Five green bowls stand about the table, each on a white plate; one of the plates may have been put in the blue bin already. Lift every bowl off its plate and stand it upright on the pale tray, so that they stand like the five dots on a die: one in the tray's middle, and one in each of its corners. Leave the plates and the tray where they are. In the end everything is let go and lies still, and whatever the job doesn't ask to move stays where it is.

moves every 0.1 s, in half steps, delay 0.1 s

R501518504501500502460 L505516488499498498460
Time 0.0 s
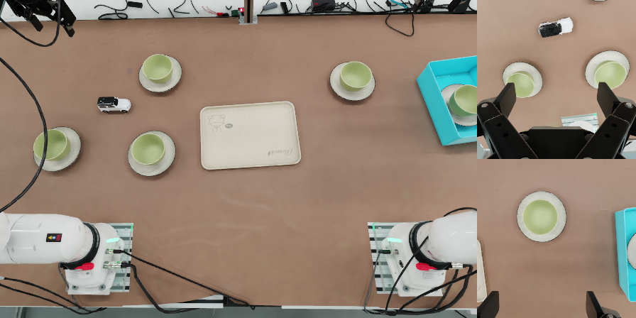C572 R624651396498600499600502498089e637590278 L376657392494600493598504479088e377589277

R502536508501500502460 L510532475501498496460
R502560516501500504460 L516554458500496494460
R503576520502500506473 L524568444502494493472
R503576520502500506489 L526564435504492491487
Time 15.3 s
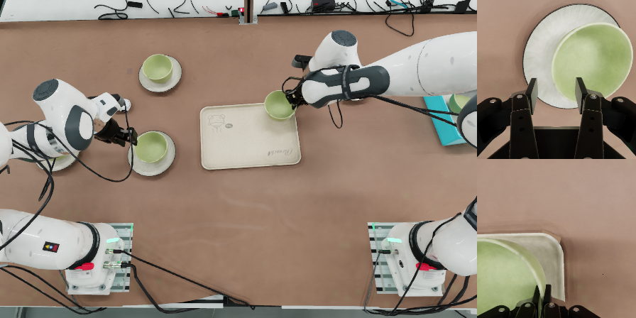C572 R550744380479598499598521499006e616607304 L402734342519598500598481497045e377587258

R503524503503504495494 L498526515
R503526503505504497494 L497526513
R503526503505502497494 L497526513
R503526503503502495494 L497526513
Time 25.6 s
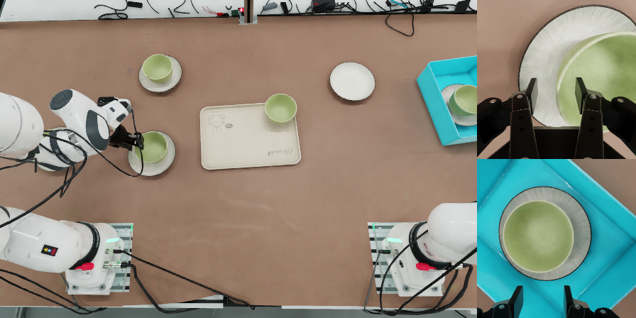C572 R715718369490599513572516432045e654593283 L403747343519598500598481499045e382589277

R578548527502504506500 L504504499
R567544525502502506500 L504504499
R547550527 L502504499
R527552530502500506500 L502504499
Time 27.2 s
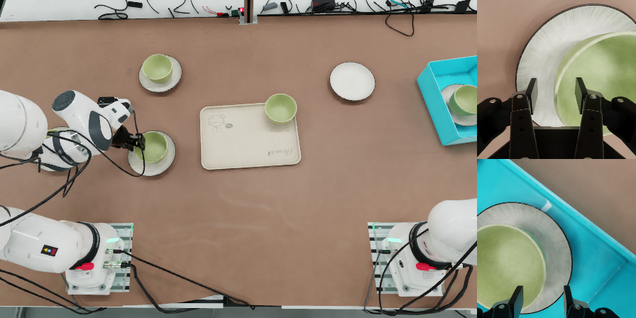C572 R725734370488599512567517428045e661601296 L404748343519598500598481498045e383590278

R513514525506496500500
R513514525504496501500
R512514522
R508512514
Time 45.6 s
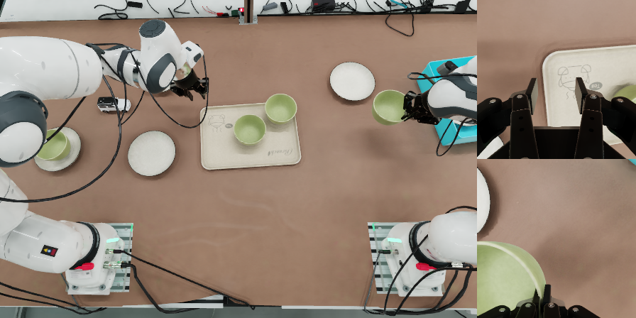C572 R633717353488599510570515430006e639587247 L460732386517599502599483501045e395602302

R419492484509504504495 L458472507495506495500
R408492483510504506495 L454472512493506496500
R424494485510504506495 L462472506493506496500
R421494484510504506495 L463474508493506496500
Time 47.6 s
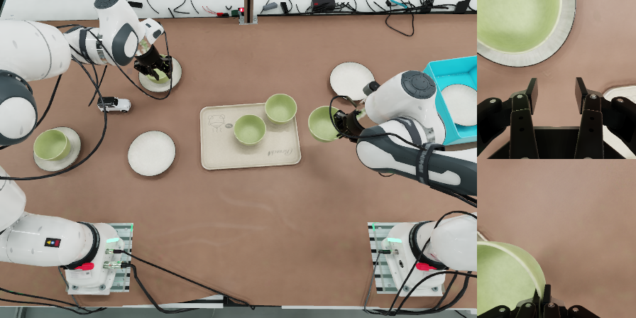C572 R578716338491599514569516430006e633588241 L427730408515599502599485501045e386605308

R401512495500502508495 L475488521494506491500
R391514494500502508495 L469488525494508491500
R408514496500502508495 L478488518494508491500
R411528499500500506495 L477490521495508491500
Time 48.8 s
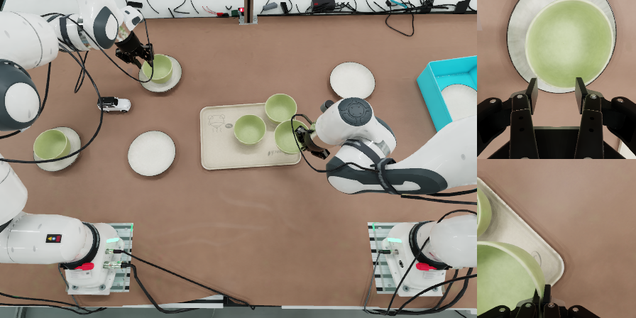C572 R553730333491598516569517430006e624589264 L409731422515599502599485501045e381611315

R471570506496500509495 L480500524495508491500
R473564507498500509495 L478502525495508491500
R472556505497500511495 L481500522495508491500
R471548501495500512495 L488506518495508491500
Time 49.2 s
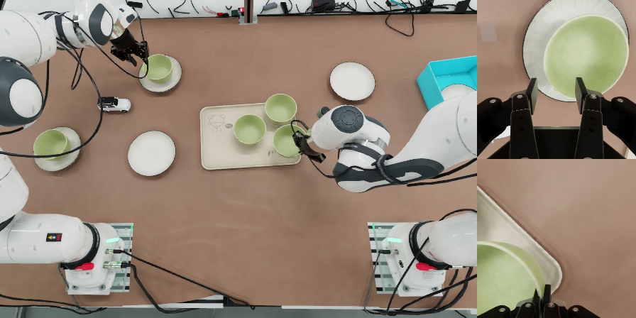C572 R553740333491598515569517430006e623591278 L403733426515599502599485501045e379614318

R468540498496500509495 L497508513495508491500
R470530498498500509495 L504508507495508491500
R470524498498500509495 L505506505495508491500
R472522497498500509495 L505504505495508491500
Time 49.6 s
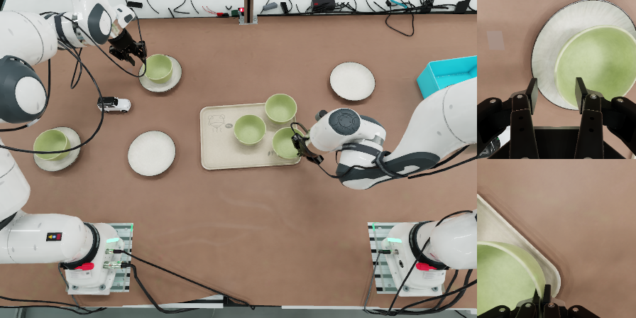C572 R553746334491599514569517429006e622594285 L401736429515599501599485501045e379617321

R474520497498500509495 L503502505497506490500
R475522499498500509495 L503502503497506490500
R474520497498498509495 L505500503498508492500
R474516497498498509495 L507494502498508492500
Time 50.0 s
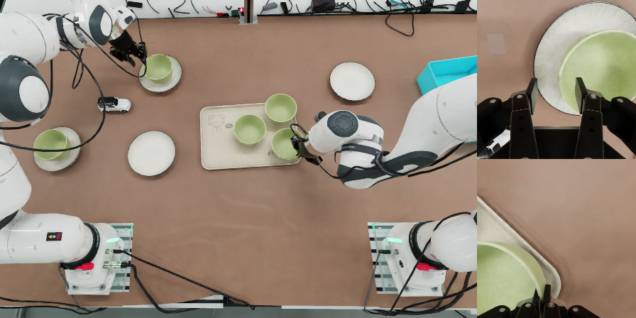C572 R552748334491598515568517429006e621595287 L400739430515599501599485501045e378619323

R474512495498498509495 L509490502498508492500
R474508495498500509495 L510486499498508492500
R476506496498500509495 L510486497498508492500
R476504496498500509495 L510486497498508492500
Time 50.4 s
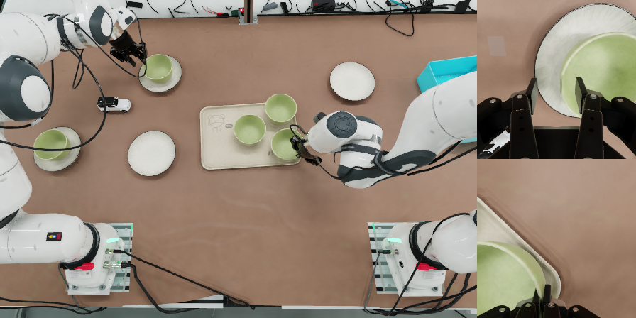C572 R552749334491598515569517429006e620596289 L399740430515599501599485501045e378620323

R476504496498498509495 L509486495498506492500
R480506495498500507495 L509486495498506492500
R487506497 L509490495498504492500
R493504498 L507492496498502494500
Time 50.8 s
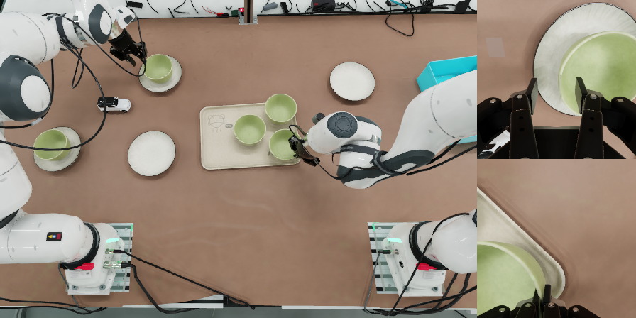C572 R550750334488598514568519429006e620597289 L400739431517599500599483499045e378620323

L507494496
L505496497
L503498497
hold
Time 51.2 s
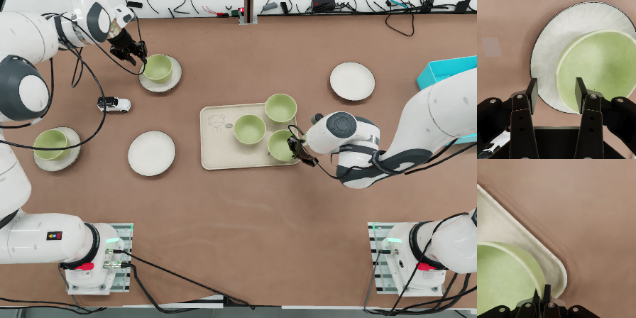C572 R549750333487598514568519429006e619597290 L401738430519598499598481498045e377620323

hold
hold
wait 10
R502498501500500500540
R502498501500500500540
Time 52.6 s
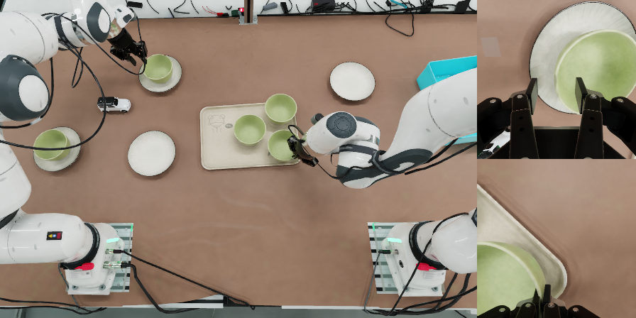C572 R549750333487598514568519429006e619597290 L401738430519598499598481498045e377620323

R504486499500500500540 L501508498
R505476497500500500528 L503516497
R510452491499500498514 L505524497
R519434485 L506530498
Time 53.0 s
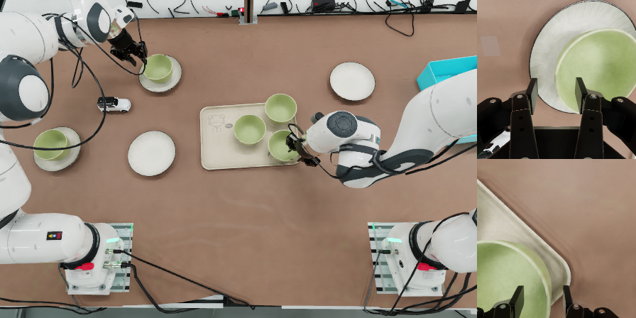C572 R548748334485598514567520429045e620596288 L401739430519598499598481498045e377620323

R528416480 L507534502
R536406480500496494500 L508536508
R540414481502496493500 L508536512
R540418481504496493500 L508536514
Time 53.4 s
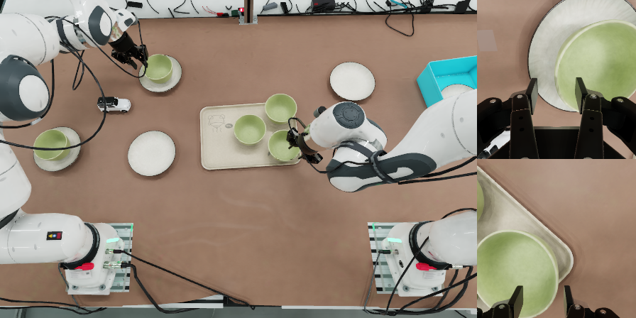C572 R547736333484598512566520428045e623591276 L401741428519598497598481498045e377620324

R537426482503496495500 L509536516
R528434480 L509534516
R520444480 L509530516
R514464482 L507526517
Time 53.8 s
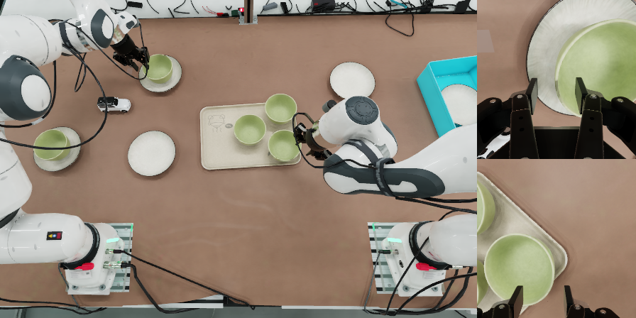C572 R552725332487598515567520429045e624588257 L401744428519598497598481498045e377621324

R510472483 L507526517
R507478481494496500500 L507526517
R505480482494496500500 L509526516
R504480482494496502500 L509526516
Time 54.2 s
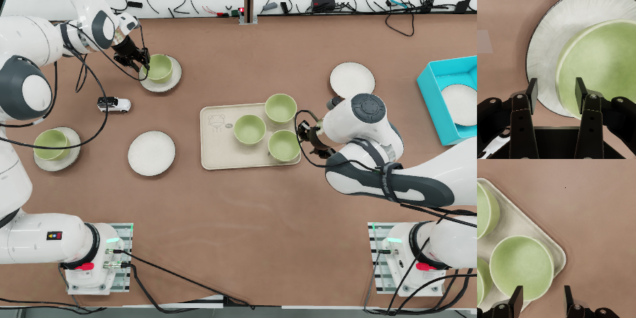C572 R553720331488598516567520429045e626588250 L402745428519598497598481498045e377622325

R499478482494496502500 L509526516
R499478482494496502500 L509526516
R499476482494496502500 L507526517
R497480482495496503500 L507524517
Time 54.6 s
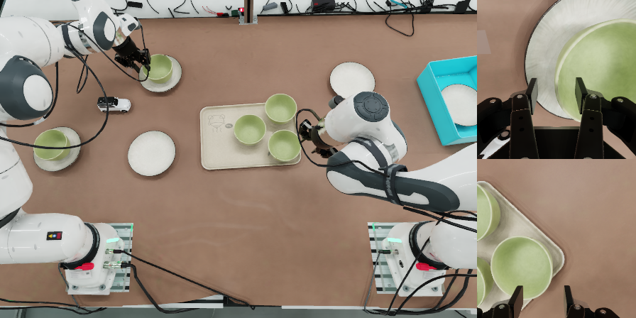C572 R554718331489598517567520429045e627588246 L402746428519598497598481498045e378622325

R496486485493496504500 L507522517
R496492485493496504500 L507520517
R496498485492494502500 L507518517
R496500485492494502500 L506516515
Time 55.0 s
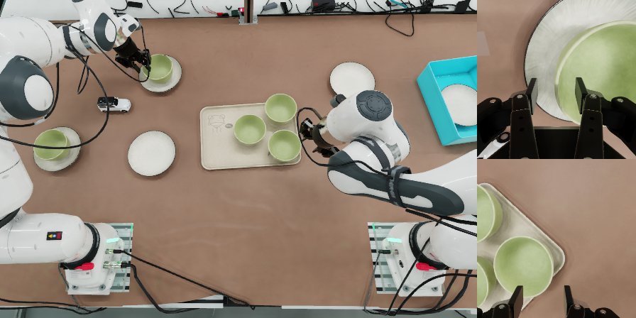C572 R554716331488598517567521428045e628588244 L402747428519598498598481498045e378623325

R495500483492494502500 L503512512
R494498487495496503500 L501506510
R496496493 L496500509
R497496497 L496496507
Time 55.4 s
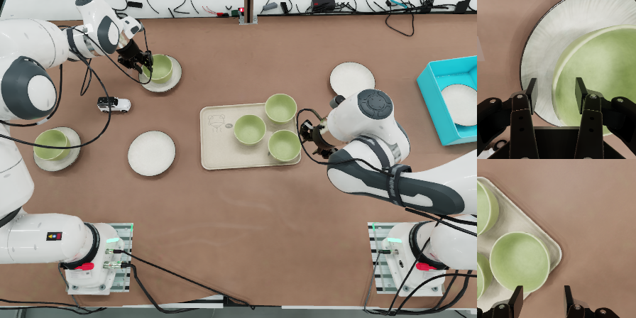C572 R554716329487598514568519429045e628588244 L403749429519598499598481498045e378624326

L495496505
hold
hold
hold
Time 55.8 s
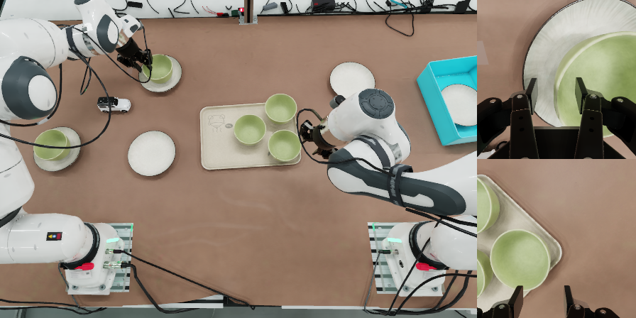C572 R554715329487598514568519429045e628588243 L403749430519598500598481498045e378624326

L501502496
hold
hold
hold
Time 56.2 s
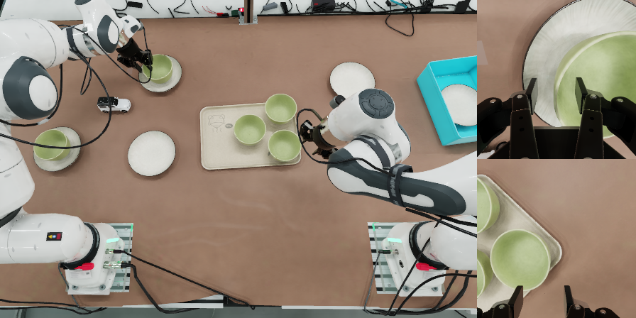C572 R554715329487598514568519429045e628588243 L403749430519598500598481498045e378624327

hold
hold
hold
L500498500500500500460
L500498500500500500460
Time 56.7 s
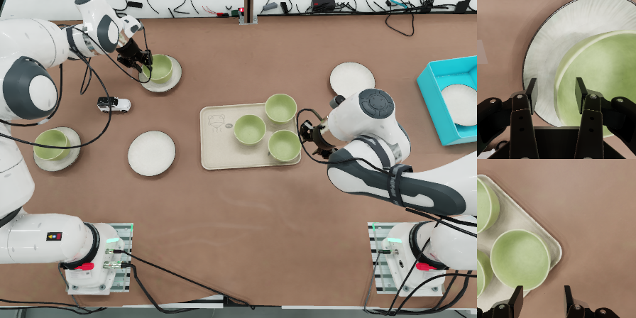C572 R554715329487598514568519429045e628588243 L403749430519598499598481498044e378624327

L500500500500500500460
L500500500500500500470
L500500500500500500485
L500500500500500500494
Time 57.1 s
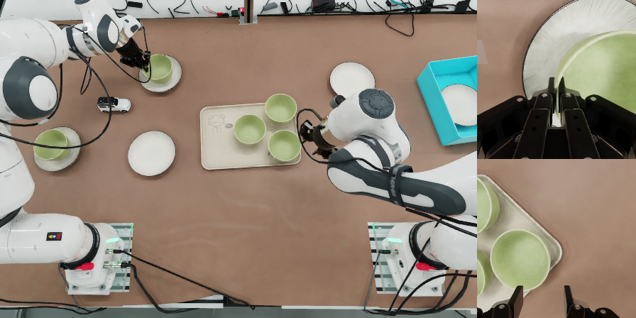C572 R554715329487598514568519429045e628588243 L403749430519598499598481498006e378624327

L500500500500500500494
L500500500500500500494
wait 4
L500486500
L500472500
L501442498
L503414495
L514386484
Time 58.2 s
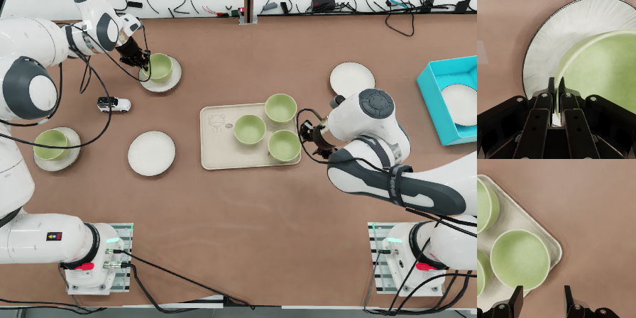C572 R554715329487598514568519429045e628588243 L403747430519598499598481498006e378623326

L527368470
L536374457
L541390445
L530428449
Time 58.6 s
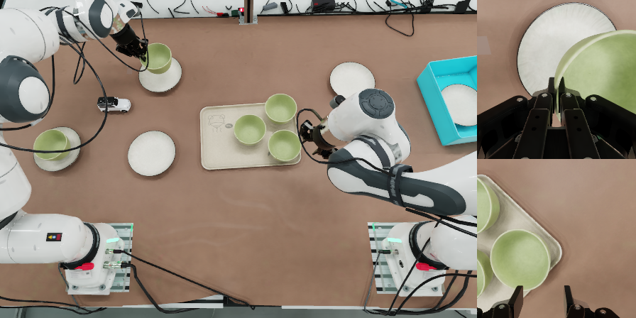C572 R554715329487598514568519429045e628588243 L406731430519598499598481497006e379617321

L515460457
L503482466
L499492473
L498492478
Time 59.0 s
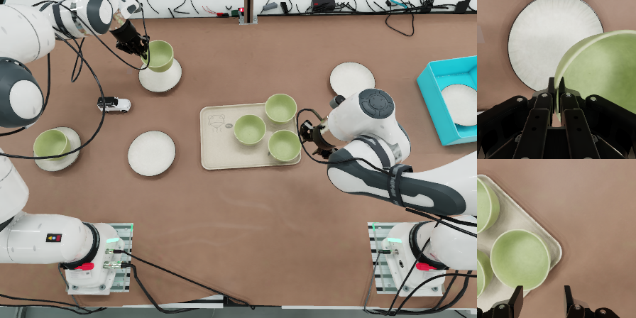C572 R554715329487598514568519429045e628588243 L409726426518598499598482497006e381613317

L499488482
L498484486
L499484490
L500488494
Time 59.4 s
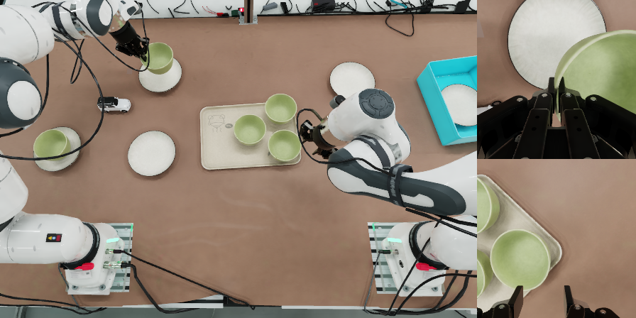C572 R554715329487598514568519429045e628588243 L409725424518598498598482498006e380612316

L501496498
hold
L502506506
L502506506
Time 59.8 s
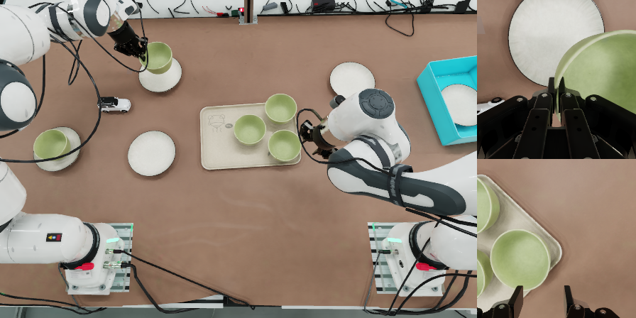C572 R554715329487598514568519429045e628588243 L409724423518598499598481498006e380610314

L502504508
L502504508
L502504506
L502504506
L502504506
L502504506
L502504506
L502504506
L502502506
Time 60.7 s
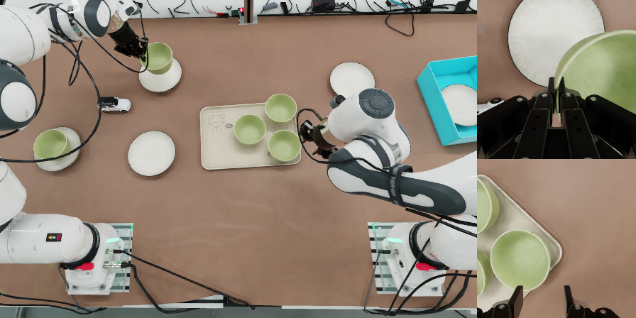C572 R554715329487598514568519429045e628588243 L409724423519598499598481498006e380610315

L502500506
L502498506
L501498504
hold
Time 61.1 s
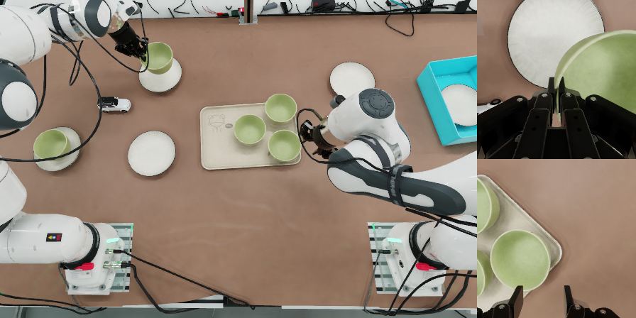C572 R554715329487598514568519429045e628588243 L409724424519598500598481498006e380610315

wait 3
L514500484
L531498469
L551500449
L564500431
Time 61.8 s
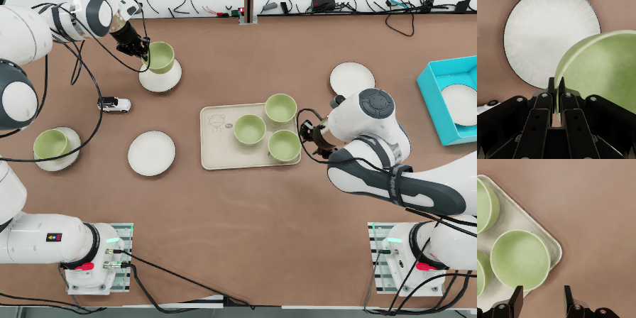C572 R554715329487598514568519429045e628588243 L412724423519598499598481497006e381610315

L562498423
L560492415
L557486410
L556484406
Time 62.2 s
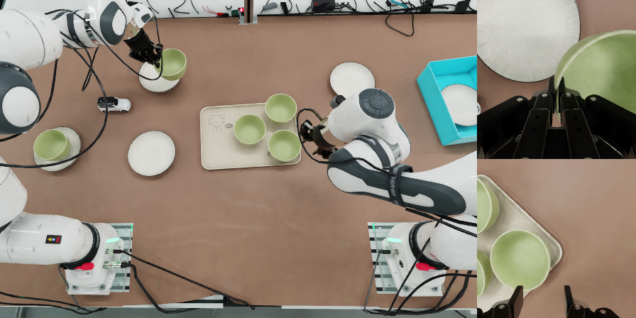C572 R554715329487598514568519429045e628588243 L423726416520598498598480497006e384609313

L538484419
L538486419
L540488419
L547490413
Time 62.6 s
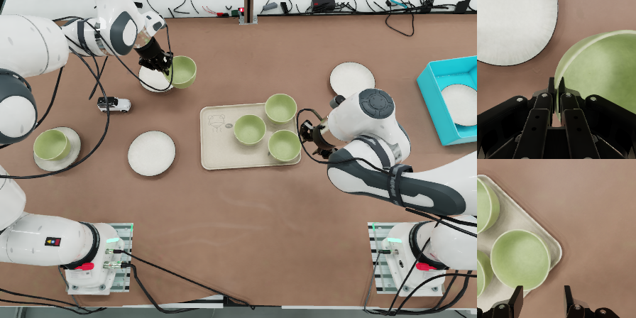C572 R554715329487598514568519429045e628588243 L433725407520598498598480497006e386605308

L537490424
L541488423
L541488421
L548488417
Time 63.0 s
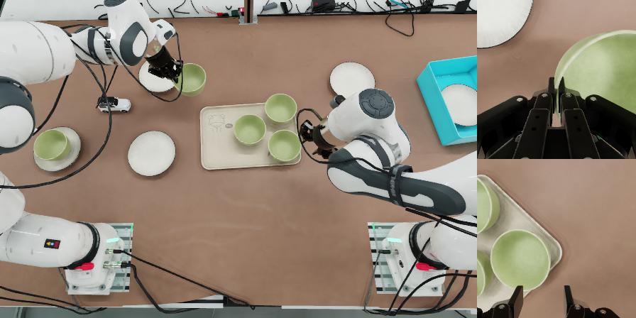C572 R554715329487598514568519429045e628588243 L442726399520598497598480497006e389602304

L536488426
L538492426
L537498424
L545502420
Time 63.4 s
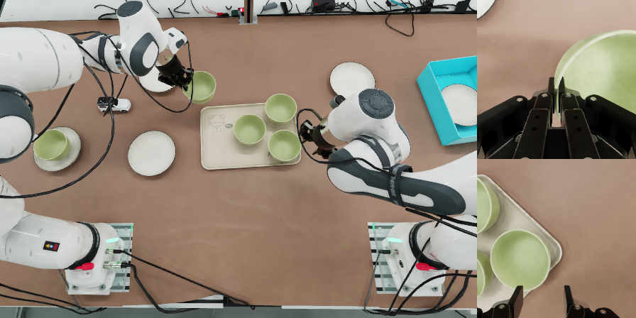C572 R554716329487598514568519429045e628588243 L451726391520598497598480497006e391601301

L533502431
L527520437
L518540443
L518558445
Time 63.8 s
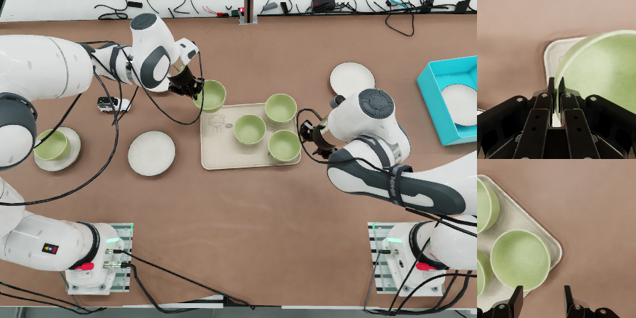C572 R554716329487598514568519429045e628588243 L459729383520598497598480497006e393600299

L509572456
L502576470
L494572485
L490562492
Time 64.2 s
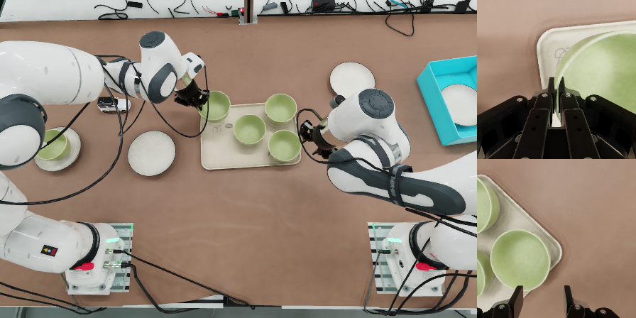C572 R554716329487598514568519429045e628588243 L462738377520598498598480498006e396602301

L488540495
L488530495
L489522497
L489520499505500505494
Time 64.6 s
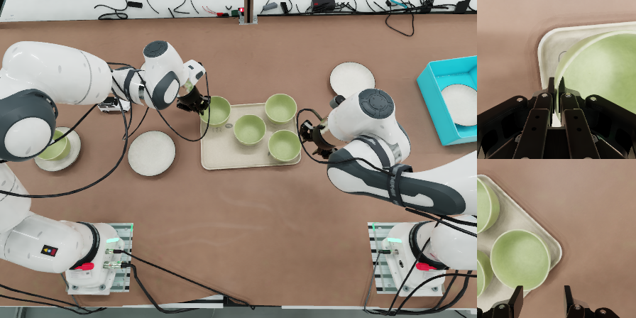C572 R554716329487598514568519429045e628588243 L462745377520598497598479499006e397605305

L487522497505502505494
L487522497503502505494
L487524499503502505494
L489524499505502505494
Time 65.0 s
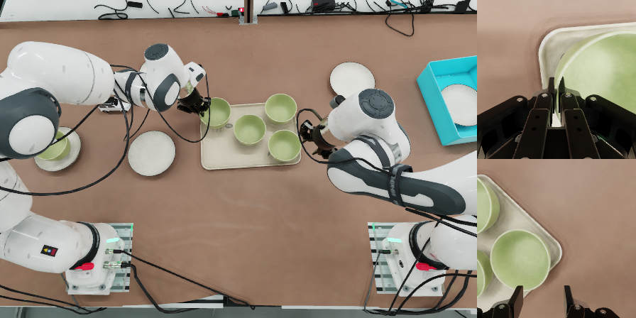C572 R554716329487598514568519429045e628588243 L462748376521598497598479500006e397606306

L490518503505502505494
L492512502505502505494
L490506501505502505494
L490502503505502505494
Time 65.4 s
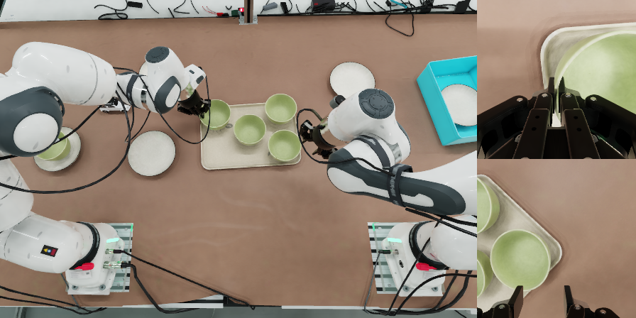C572 R554716329487598514568519429045e628588243 L462750376521598497598479500006e398607307

L490500503505502505494
L490500503505502505494
L492500500505502505494
L493500498
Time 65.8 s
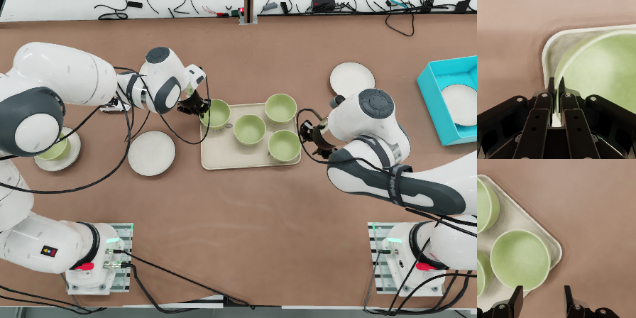C572 R554716329487598514568519429045e628588243 L462750377520598498598480499006e398607307

L495500495
L492500494
L492500494
L492500494
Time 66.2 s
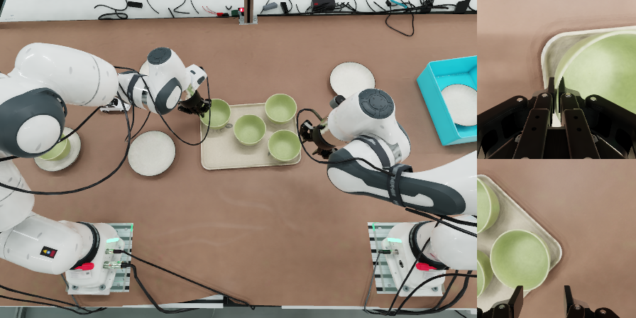C572 R554716329487598514568519429045e628588243 L462750377519598499598481498006e399607307

L492500494
L492500494
L492500494
L492500494
L494500493
L497500495
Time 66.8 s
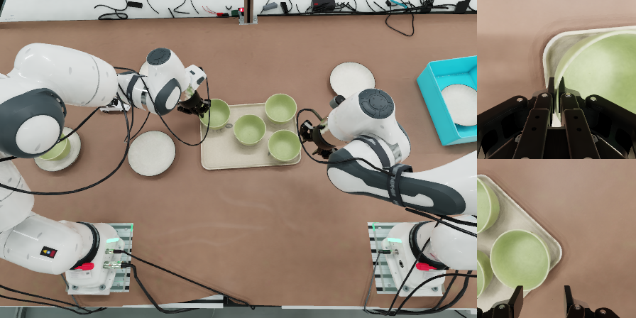C572 R554716329487598514568519429045e628588243 L461750377519598500598481499006e399607307

L499500496
hold
hold
hold
L501500498498500499539
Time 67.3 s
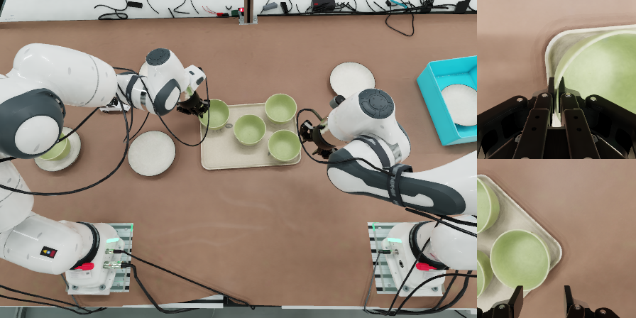C572 R554716329487598514568519429045e628588243 L461750377518598500598482499006e399607307

L501500498498500499539
L498486499498500499539
L496468501499500498528
L493434504499500498516
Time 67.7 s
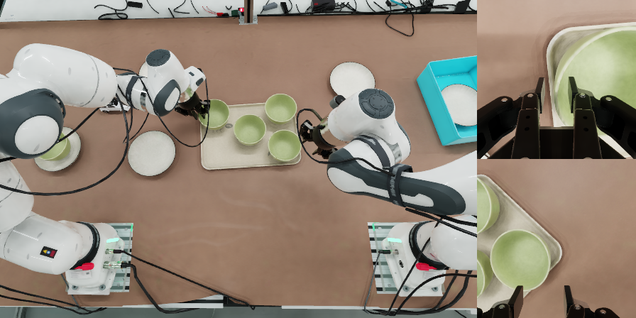C572 R554716329487598514568519429045e628588243 L460751376518598499598482499035e398606306

L486406504
L458386497
L430378488
L412404480
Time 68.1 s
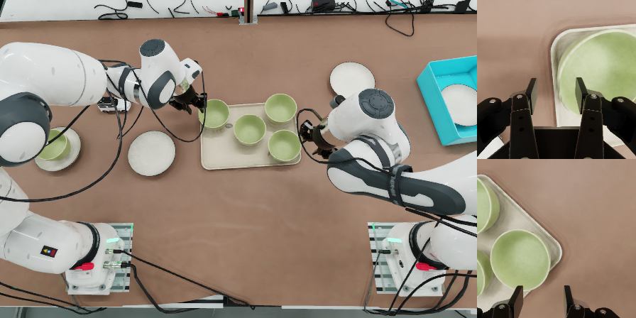C572 R554716329487598514568519429045e628588243 L457740377517599499599483499045e395602300

L404432474
L407458471498504494500
L440476477498504494500
L443484480500504494500
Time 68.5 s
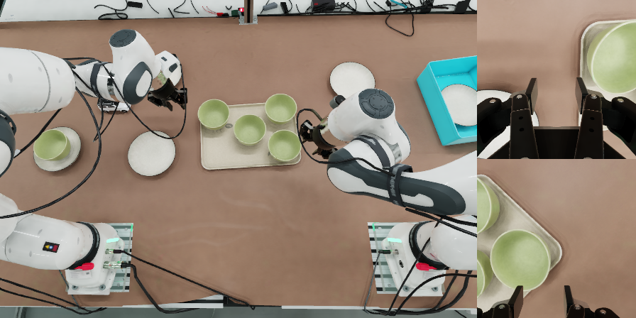C572 R554716329487598514568519429045e628588243 L441730374516599499599484500045e389594290

L442486485500504494500
L429486484500504494500
L444486492502504493500
L438484492502504493500
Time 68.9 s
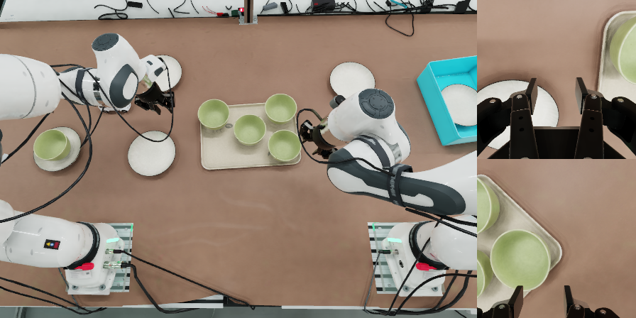C572 R554716329487598514568519429045e628588243 L431731371516599498599484500045e386592285

L435482490502504493500
L425482489502504493500
L442482493503504495500
L438482492503504495500
